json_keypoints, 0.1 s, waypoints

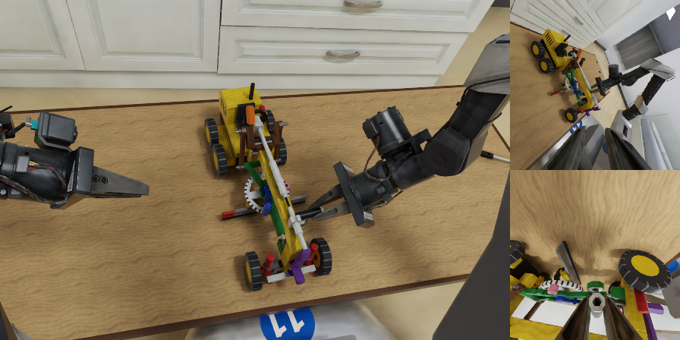R 270 -63 383, 3 72 -69, -99 -10 -14, 15. L 236 224 562, 0 -88 -47, -37 -43 82, 25. Camera -39 181 992, 54 -20 -81, -19 -97 12
{"right": {"points": [267.3, -149.8, 466.1, 287.6, -61.4, 385.6, 253.3, -64.7, 380.8]}, "left": {"points": [236.0, 329.9, 617.6, 227.9, 214.0, 580.2, 244.8, 233.7, 543.0]}}

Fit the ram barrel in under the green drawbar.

{"right": {"points": [269.2, -149.1, 463.5, 282.3, -62.7, 380.7, 262.6, -64.6, 378.0]}, "left": {"points": [236.0, 329.5, 617.4, 228.1, 213.5, 579.9, 245.4, 233.4, 542.6]}}
